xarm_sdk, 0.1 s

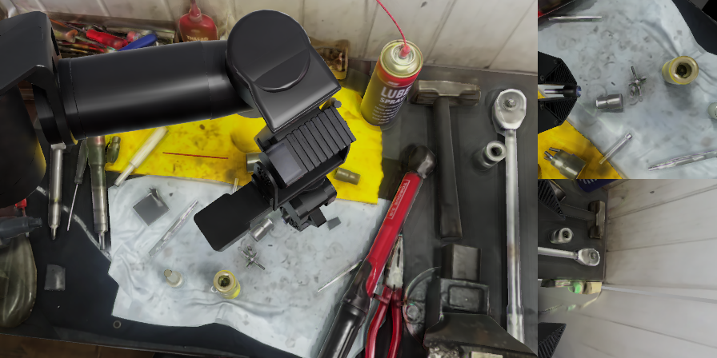R 487 -333 199, 79 21 -58, 27 -96 2, 103. L 370 18 59, 0 -1 -100, 59 80 -1, 13. Camera 173 -10 848, 28 9 -95, 31 -95 0
right.set_servo_cartesian([487.3, -333.0, 199.0, 178.1, -54.5, 17.3])
right.set_gripper_position(850)
left.set_servo_cartesian([370.4, 18.3, 59.1, -179.6, 0.0, 143.6])
left.set_gripper_position(110)

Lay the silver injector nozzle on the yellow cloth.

left.set_servo_cartesian([371.1, 19.2, 72.0, -179.8, 0.1, 143.8])
left.set_gripper_position(11)
